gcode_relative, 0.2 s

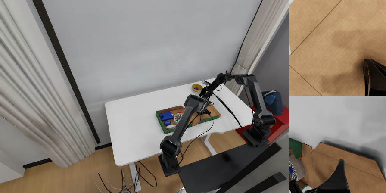R 458 -230 47, -3 61 -79, 4 -79 -61, 71. L 316 -122 15, 28 -26 -92, -70 -72 -1, 0. Camera -323 530 961, 70 -20 -69, -28 -96 -1

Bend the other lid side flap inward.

T1 G91 G1 X-1.1 Y8.3 Z-2.0 A0.0 B0.0 C0.0 S70.4
T2 G91 G1 X0.0 Y0.0 Z0.4
